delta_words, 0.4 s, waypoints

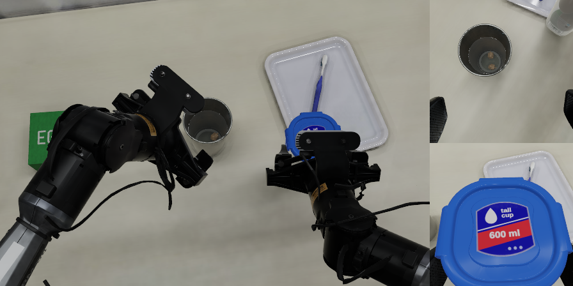R 157 724 221, -1 71 71, 100 0 3, 86. L -53 668 226, 31 90 30, 70 0 -71, 99. Camera 914, 0 95 31, 100 0 0

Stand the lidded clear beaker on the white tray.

R right 40 up 6 away 38 tipaway 1 cw 11 close 5 L right 0 tipaway 0 open 1
